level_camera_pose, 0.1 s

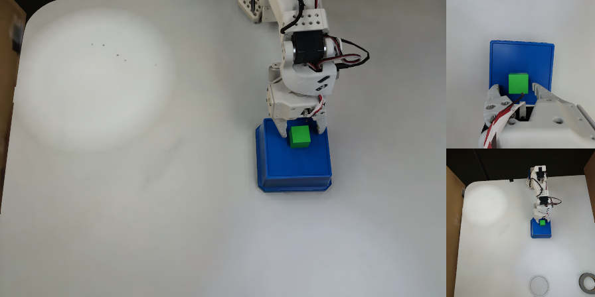R 94 535 213, 0 97 -25, -100 -1 -7, 42. Camera 610, -2 94 33, 100 3 0
R524634303500597475400499493042

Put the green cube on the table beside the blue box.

R524636303501597475400499493000
